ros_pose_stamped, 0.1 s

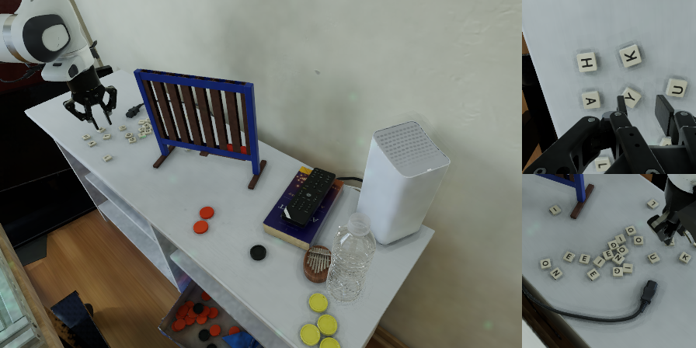R 392 309 47, -1 0 -100, 99 -12 -1, 34. Camera 181 -580 563, 49 54 -69, 71 -71 -5
pose: {position: {x: 0.3924, y: 0.3088, z: 0.0474}, orientation: {x: -0.749, y: -0.662, z: 0.002, w: 0.004}}
gripper: {position: 0.0340}

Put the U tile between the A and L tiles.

pose: {position: {x: 0.4354, y: 0.3075, z: 0.0333}, orientation: {x: -0.789, y: -0.614, z: 0.000, w: 0.000}}
gripper: {position: 0.0335}
